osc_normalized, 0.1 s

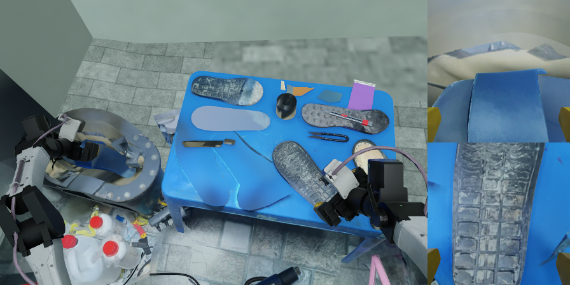R 374 -251 226, 42 32 -85, 68 -73 7, 94. L 578 529 76, 48 -11 -87, -27 -96 -2, 94. Camera 151 -8 1030, 41 8 -91, 3 -100 -7

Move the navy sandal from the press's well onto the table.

[-0.011, 0.002, -0.038, -0.003, 0.030, 0.000, -1.00, -0.018, -0.009, -0.045, -0.009, 0.015, 0.004, -1.00]
